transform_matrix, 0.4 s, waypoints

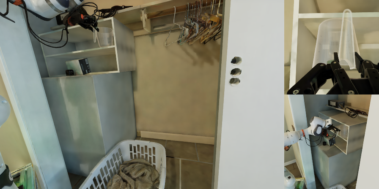R 569 314 305, 80 36 -48, -41 91 0, 29. Camera 152 -517 19, 69 69 -22, 70 -71 -8
matrix: -0.434 -0.414 0.800 0.569 -0.197 0.910 0.365 0.314 -0.879 0.000 -0.476 0.305; gripper: 0.029

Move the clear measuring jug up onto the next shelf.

matrix: -0.424 -0.425 0.800 0.572 -0.207 0.905 0.372 0.319 -0.882 -0.008 -0.471 0.302; gripper: 0.000
